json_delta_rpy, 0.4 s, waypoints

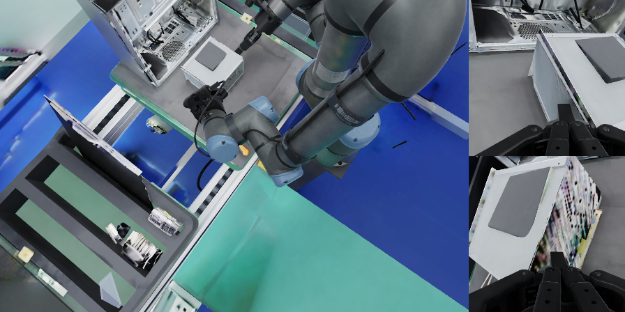R 431 158 167, 32 69 -64, 27 -72 -64, 0. L 433 333 170, 64 -52 -56, -41 -85 31, 0. Camera 100 626 1044, 15 -19 -97, -81 -58 -1

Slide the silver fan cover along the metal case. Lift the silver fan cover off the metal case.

{"right": {"position": {"x": -13.1, "y": 1.4, "z": 1.1}, "rotation": {"roll": -0.1, "pitch": 0.0, "yaw": 0.9}}, "left": {"position": {"x": -13.5, "y": -1.8, "z": 0.4}, "rotation": {"roll": 0.0, "pitch": -0.1, "yaw": 0.4}}}
